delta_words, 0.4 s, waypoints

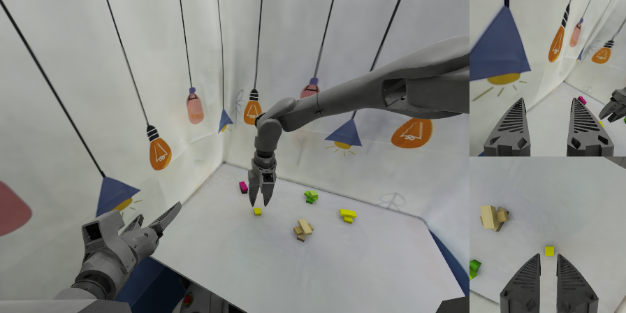R 97 527 458, 0 100 0, -100 0 -3, 42. L -235 417 328, 0 38 93, 95 -30 12, 119. Base. Camera 588, 0 55 84, 100 1 0

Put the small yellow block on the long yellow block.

R left 4 down 5 near 2 open 2 L right 0 B500500500
